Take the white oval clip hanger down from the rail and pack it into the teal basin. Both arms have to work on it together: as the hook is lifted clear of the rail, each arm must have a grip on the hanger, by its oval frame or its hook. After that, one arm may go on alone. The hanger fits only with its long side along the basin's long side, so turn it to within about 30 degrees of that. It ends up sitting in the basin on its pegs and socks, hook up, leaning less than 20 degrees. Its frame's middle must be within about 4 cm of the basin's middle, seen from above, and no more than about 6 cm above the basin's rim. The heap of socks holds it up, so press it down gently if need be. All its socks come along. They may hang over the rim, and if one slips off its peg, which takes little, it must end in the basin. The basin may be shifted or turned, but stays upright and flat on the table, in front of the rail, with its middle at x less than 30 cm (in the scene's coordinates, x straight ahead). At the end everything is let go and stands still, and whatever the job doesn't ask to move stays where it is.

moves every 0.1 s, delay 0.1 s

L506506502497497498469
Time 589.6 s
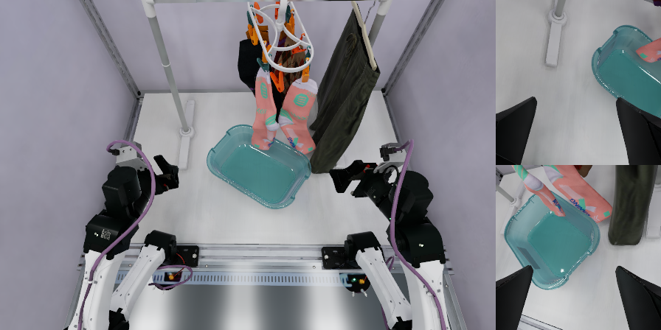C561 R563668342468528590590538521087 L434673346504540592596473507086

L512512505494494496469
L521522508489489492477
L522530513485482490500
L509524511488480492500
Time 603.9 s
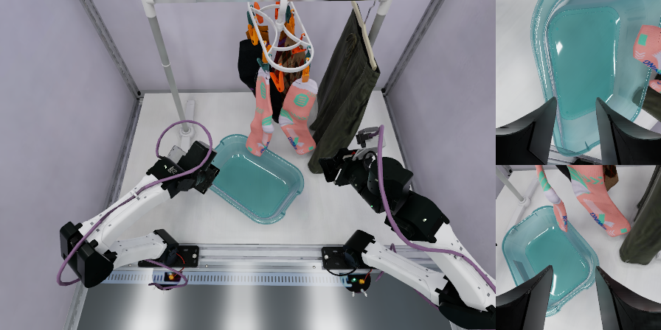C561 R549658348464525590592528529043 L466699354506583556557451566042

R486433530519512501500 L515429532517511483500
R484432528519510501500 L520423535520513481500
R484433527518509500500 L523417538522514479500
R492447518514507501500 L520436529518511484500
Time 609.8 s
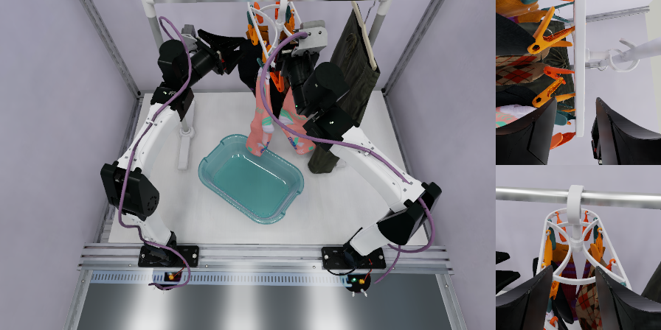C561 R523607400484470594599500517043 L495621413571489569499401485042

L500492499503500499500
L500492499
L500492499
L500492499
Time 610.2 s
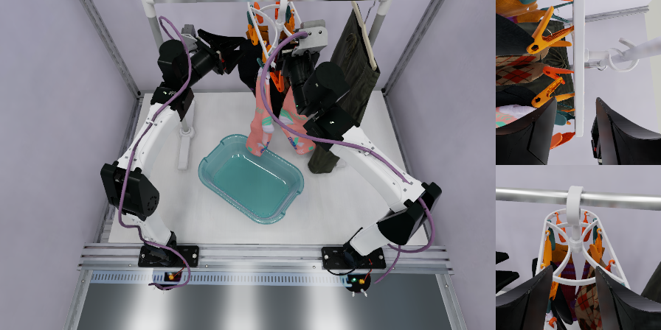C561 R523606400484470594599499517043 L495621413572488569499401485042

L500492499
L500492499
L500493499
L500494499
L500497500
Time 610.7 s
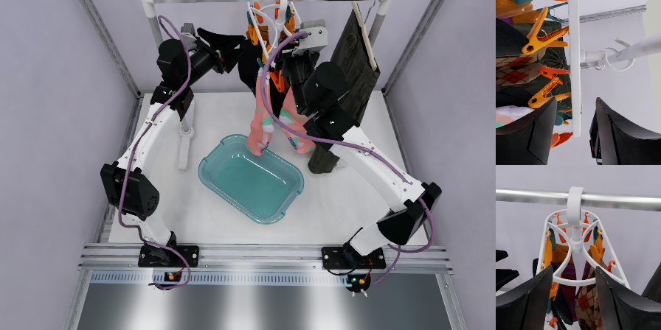C561 R523606400484470594599499517043 L495619413571487569498401483042

hold
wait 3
R498500510 L507500505499500501500
R497500519 L513500511498499503500
R495500533499500500500 L521502517497498505500
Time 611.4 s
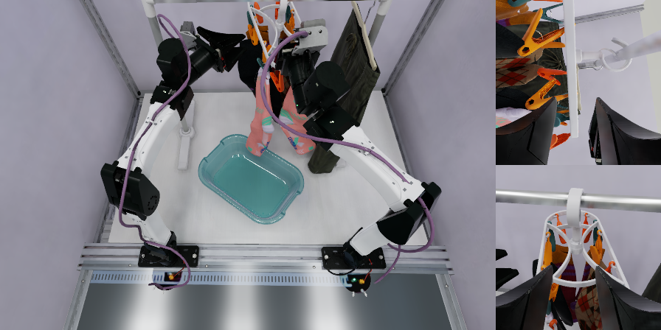C561 R523605401484469594599499516043 L495617414571485568498402481042

R492503539 L525509520494498507500
R491505531497498500500 L522515516493498507500
R490507527496497499500 L518518515492497506500
R491506522496497499500 L513518514493497506500
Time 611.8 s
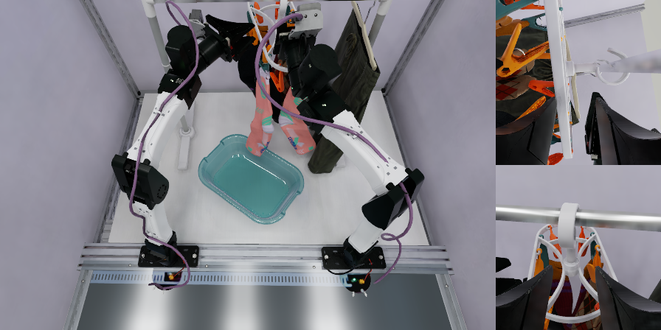C561 R522604412486468594599499514043 L501615419572486568500402480042

R493502520496497500500 L512514513494497505500
R494504519496498500500 L513512512495498504500
R493507516495498500500 L512513510495498504500
R493509514495498500500 L511513509495499504500
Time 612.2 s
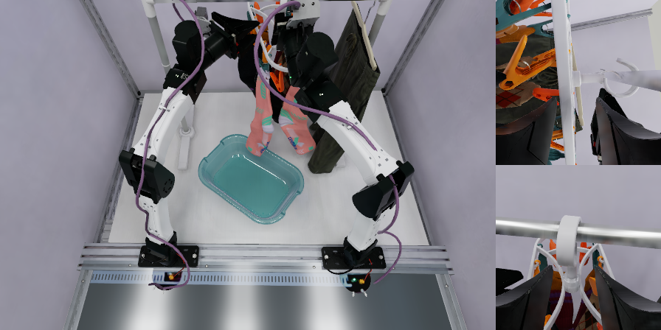C561 R521602418485467593599499515043 L504615422571489570502402482042

R494510512495498499500 L510513507496499504500
R495510510496498499500 L508511505496499503500
R496508510496499500500 L508512505496499503500
R496507509496499500500 L508510505496499503500
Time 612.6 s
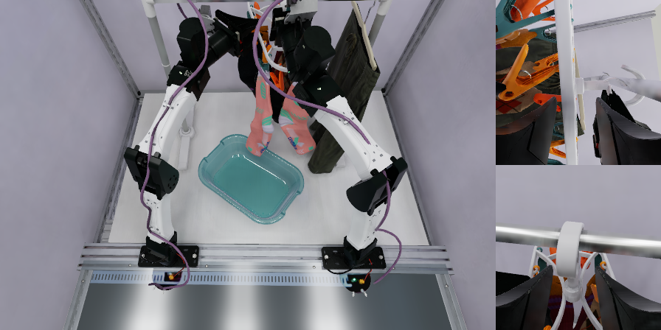C561 R520602422484468594599499516043 L506616425571490570503401483042

R495506510496499500500 L509510505496499503500
R496509507496499500500 L508511504496499503500
R497510505496499500500 L506512502496499503500
R497512503495499500500 L505512501496499503500
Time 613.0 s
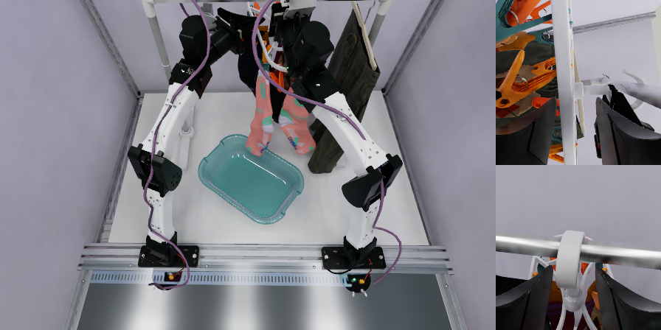C561 R520601424485468593599499516043 L508615426571490570503401483042

R497511503496499500500 L504511501497499503500
R497510502496499500500 L504510500497499503500
R498509502496499500500 L504510500497499503500
R498509502496499500500 L504510500497500503500
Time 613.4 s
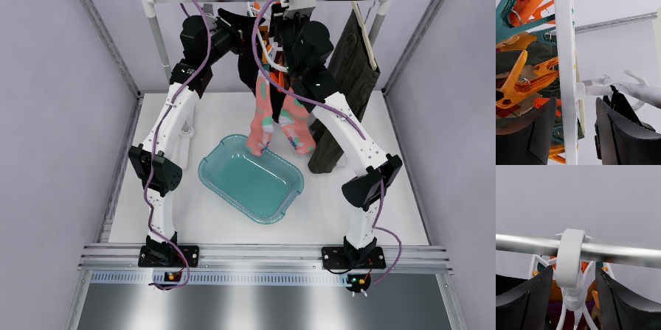C561 R520601424484468594599499516043 L508616426570491571503401484042

R498509502496499500500 L504510500497500502500
R498509502497499500500 L504510500497500502500
R497509502497499500500 L504510500497500502500
R498508502497499500500 L504510500497500502500
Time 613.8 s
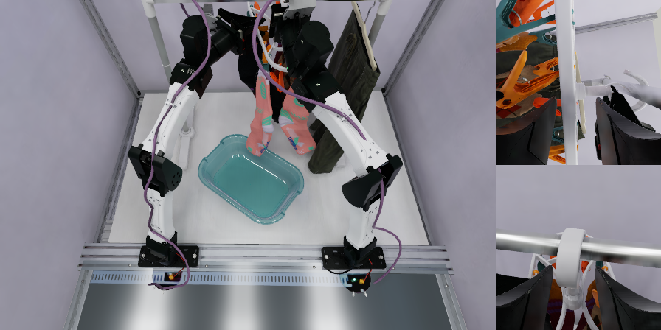C561 R520601424484469594599499516043 L508616426570491571503401484042

R498508502497499500500 L504510500497500502500
R498508502497500500500 L504510500497500502500
R498508502 L504510500497500502500
R498507502 L504510500497500502500
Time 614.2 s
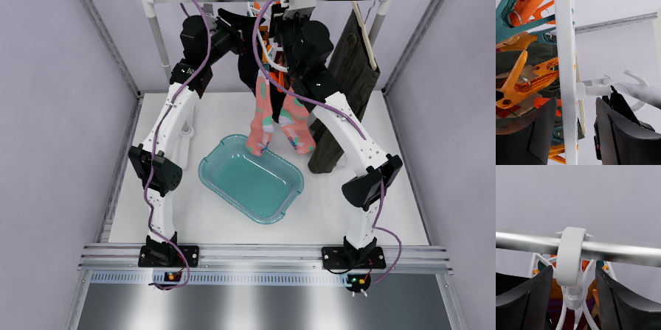C561 R519602424484469594599499517043 L508616426570491571503401484042

R498507502 L503510500497500502500
R498507502 L502509501498499502500
R499506501 L500507502
R499506501 L499506502
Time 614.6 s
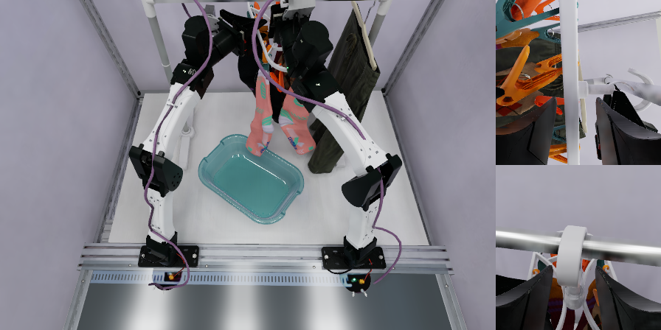C561 R519602424484470594599499517043 L509617426571492570504401485042

R499505501 L499506501
R499505501 L499505501
R499505501 L500505501
R499505501 L499502500
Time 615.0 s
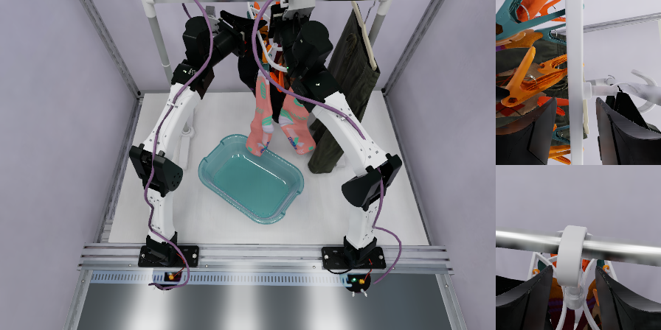C561 R519602424484470594599499517043 L509618426570493571505401486042

R499506501 L499502500
R499505501 L499502500
R499504501 L499502500
R499504501 L499502500
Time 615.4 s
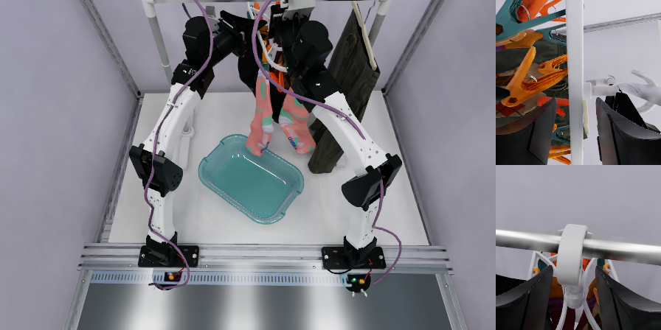C561 R519603424483471594599499517043 L509618426570493571505401486042

R500503500 L499502500
R500502500 L499502500
R500502500
hold
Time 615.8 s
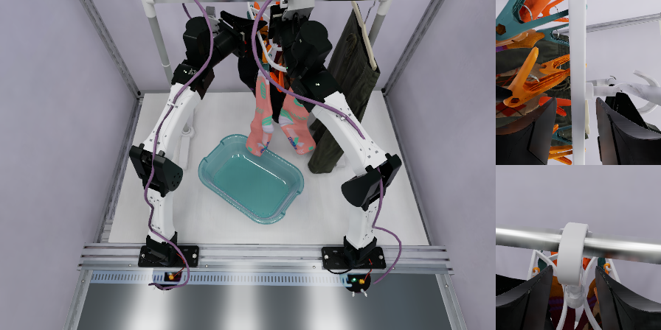C561 R519603425483471594599499517043 L509619426570494571505401486042

L499498499
L499497498
L499497498
L499497498
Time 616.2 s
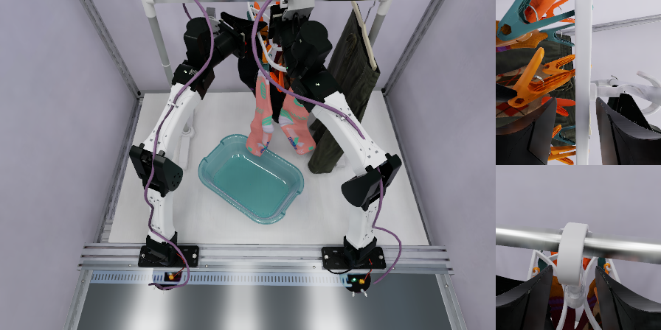C561 R519603425483471594599499517043 L509619427570495571506401487042

L499496498
L499494498
L499494497
L499494497
L499492497
R500501500 L498491496
R501501500500500500460 L498490496501500499460
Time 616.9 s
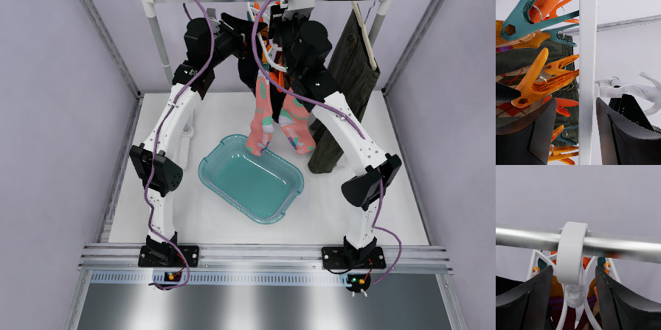C561 R519603425484471594599499517043 L509620427570495571506401487042

R500501500500500500460 L498490496501500499460
R500501500500500500471 L498489496502500499471
R500501499500499500485 L498497498500500501490
R500501499500499500485 L497497498500500501490
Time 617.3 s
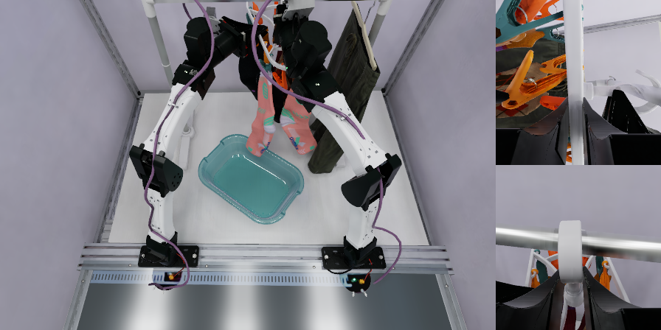C561 R519603425484471594599499517017 L509618426570494571505401486012

R500501499500499500485 L497497498500501501489
R500495496 L498493495
R499489492 L498488492
R500482487 L498481487
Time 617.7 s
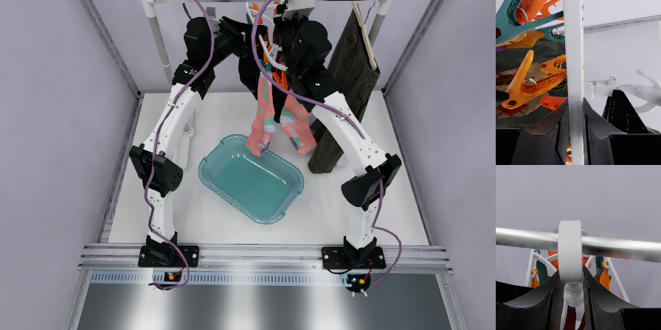C561 R519603425484472595599500517017 L509618426570494571505401487012

R501475483 L498474483
R502468479 L499467480
R503463477504501499490 L500463478504501499490
R504465473504501499490 L501464474504501499490
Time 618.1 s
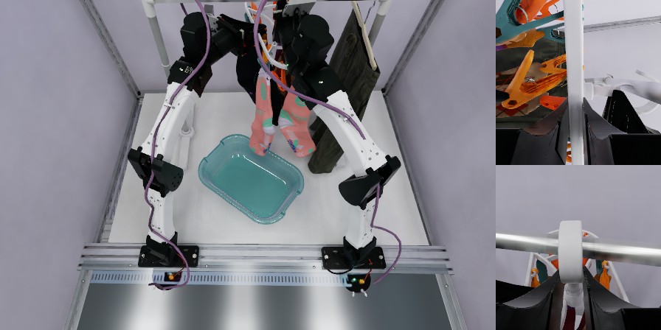C561 R519600422483474595598501518017 L508614423569498572507401490012

R504469470503501499490 L501469471504501499490
R504476468503501499490 L501476469504501499490
R503477466504500499490 L500477467504501499490
R501475464505498499490 L498475466505501499490
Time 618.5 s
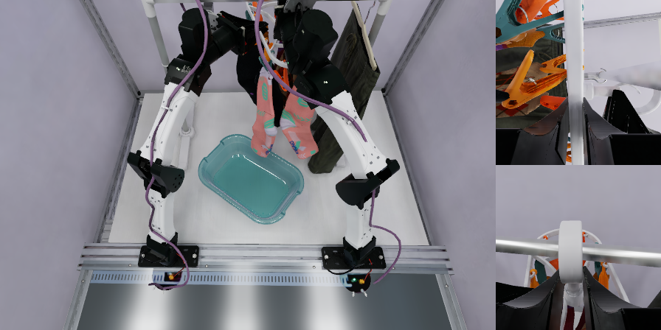C561 R519596417486476596599501514017 L509611418569499572507401492012

R502471464507497499490 L499471467507502498490
R502471468507497499490 L500471471508502497490
R502475472507497499490 L499475475508501497490
R502477475507498499490 L500477478507502497490
